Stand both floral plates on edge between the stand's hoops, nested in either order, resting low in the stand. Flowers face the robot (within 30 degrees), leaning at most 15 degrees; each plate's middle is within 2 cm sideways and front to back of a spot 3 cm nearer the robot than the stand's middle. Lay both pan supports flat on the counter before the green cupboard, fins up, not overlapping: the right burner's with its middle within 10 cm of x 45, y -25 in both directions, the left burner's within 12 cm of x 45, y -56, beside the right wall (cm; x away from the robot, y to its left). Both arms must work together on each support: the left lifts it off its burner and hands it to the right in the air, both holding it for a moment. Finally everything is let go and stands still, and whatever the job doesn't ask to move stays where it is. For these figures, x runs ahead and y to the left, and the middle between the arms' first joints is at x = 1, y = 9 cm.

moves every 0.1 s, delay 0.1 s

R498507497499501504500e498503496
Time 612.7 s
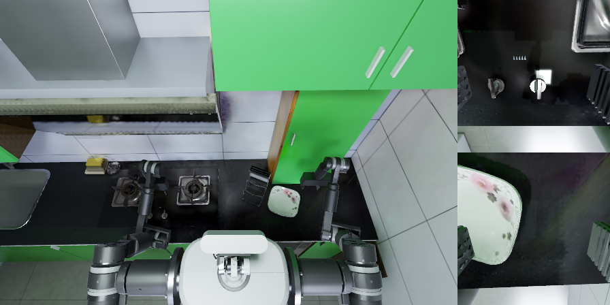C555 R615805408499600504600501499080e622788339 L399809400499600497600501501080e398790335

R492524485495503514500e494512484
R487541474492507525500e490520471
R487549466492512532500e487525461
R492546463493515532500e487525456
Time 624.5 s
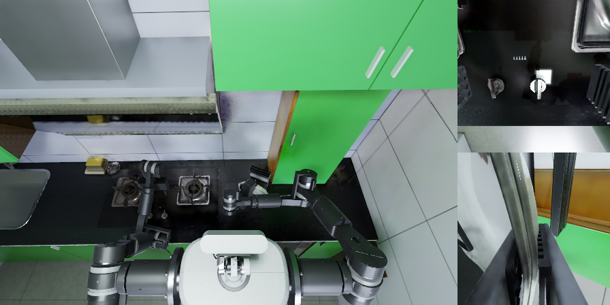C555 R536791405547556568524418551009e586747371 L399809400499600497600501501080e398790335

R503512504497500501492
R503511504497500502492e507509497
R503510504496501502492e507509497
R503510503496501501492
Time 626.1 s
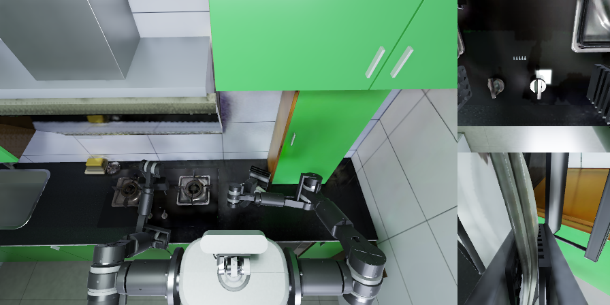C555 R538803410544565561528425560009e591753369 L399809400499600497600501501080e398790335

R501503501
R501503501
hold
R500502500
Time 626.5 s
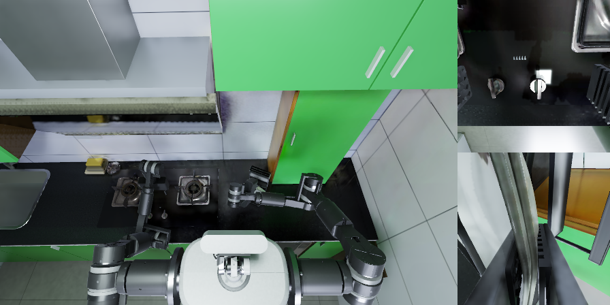C555 R538804410543566561529426561009e592753369 L399809400499600497600501501080e398790335

R500502500
R500503500e501506497
R500503500e501506496
R500504499499500500492
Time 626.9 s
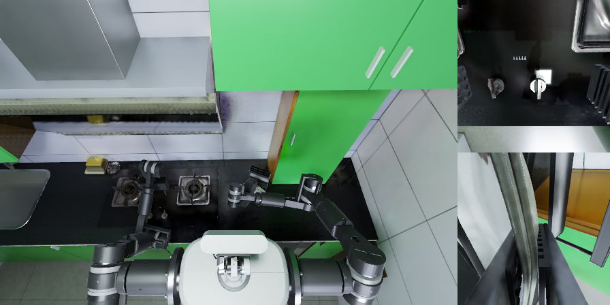C555 R538804410543566561528425560009e592754368 L399809400499600497600501501080e398790335

R501503500
R500503500
R500502500
hold
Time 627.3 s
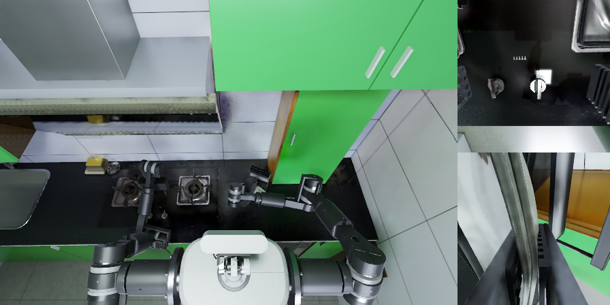C555 R538804411543566561528426561009e592754368 L399809400499600497600501501080e398790335

hold
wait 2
R500500500499500500524
R500500499499500500524
R501500500500500500514
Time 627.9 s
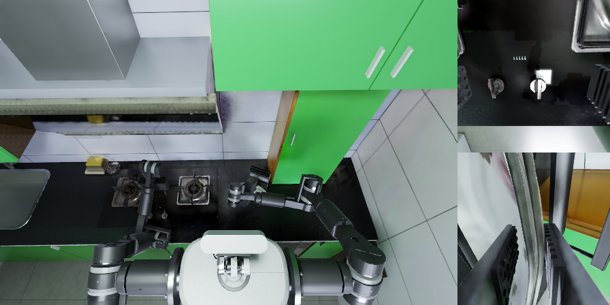C555 R538805411544566561529426561025e592754368 L399809400499600497600501501080e398790335

hold
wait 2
R499498499
R498496497
R495490494499500501500
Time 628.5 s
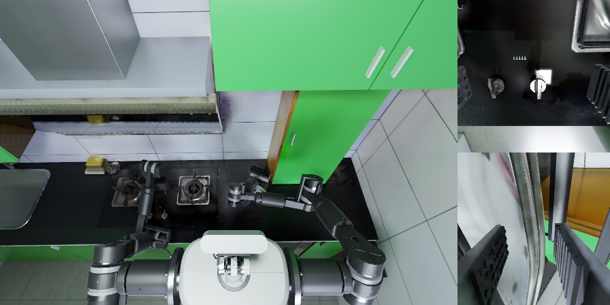C555 R538804411544566561529426561032e592754368 L399809400499600497600501501080e398790335

R493486492498500502500
R493482492495500504500
R493480492491501506500
R495479495488500507508
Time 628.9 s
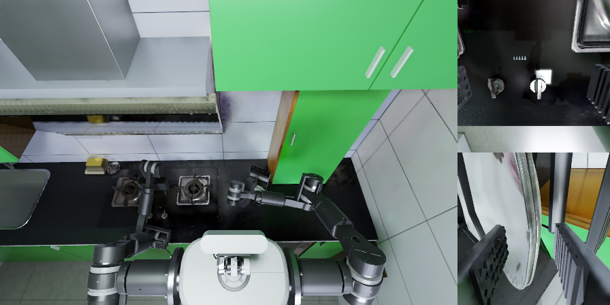C555 R536799406541572556531431565032e591753369 L399809400499600497600501501080e398790335

R497480497487498507508
R499481497488494506500
R500482496489491505500
R501482495490488503500
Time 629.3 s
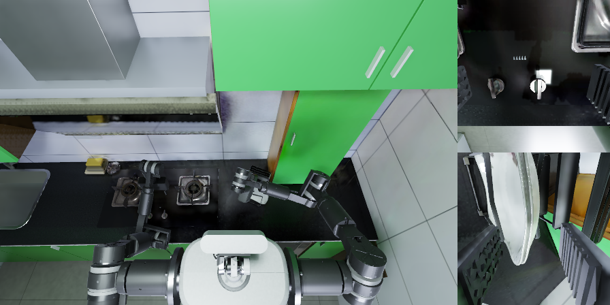C555 R534792404532585543532448579040e595749371 L399809400499600497600501501080e398790335

R502483495490486502500
R502483495490485503500
R502483495490485503500
R502483495491485502500
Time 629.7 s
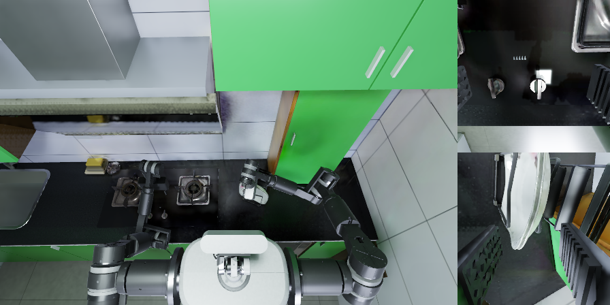C555 R534785401520592534514463592040e601746374 L399809400499600497600501501080e398790335

R501483495491486502500
R501483495490486502500
R501483494490485503500
R501483494491485503500
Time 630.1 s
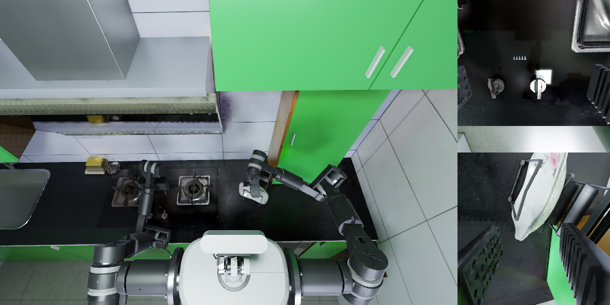C555 R534779398511597523493477597040e605742376 L399809400499600497600501501080e398790335

R502483495490486502500
R501483495490486502500
R501483495490486502500
R501485495492487502500
